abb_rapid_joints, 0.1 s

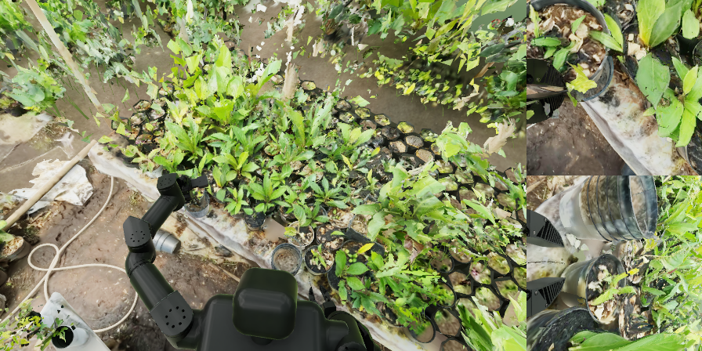R joints 42 -53 30 -113 -25 -20 -29, 246 -228 108, 88 21 -43, 24 -97 0, 37. L joints -83 48 -94 -63 16 30 -59, 600 397 221, 19 -8 -98, -93 -33 -16, 6. Camera -86 -2 1504, 56 4 -83, 8 -100 1
T_ROB_R: MoveAbsJ [42.0,-53.1,30.1,-113.2,-25.4,-20.0,-28.5], vmax, fine, tool0;
T_ROB_R: g_MoveTo 37.0;
T_ROB_L: MoveAbsJ [-83.4,48.2,-94.1,-62.9,15.9,29.7,-59.4], vmax, fine, tool0;
T_ROB_L: g_MoveTo 5.6;

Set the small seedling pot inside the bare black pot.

T_ROB_R: g_MoveTo 37.5;
T_ROB_L: MoveAbsJ [-82.6,46.4,-92.9,-63.2,18.0,36.9,-56.8], vmax, fine, tool0;
T_ROB_L: g_MoveTo 0.0;
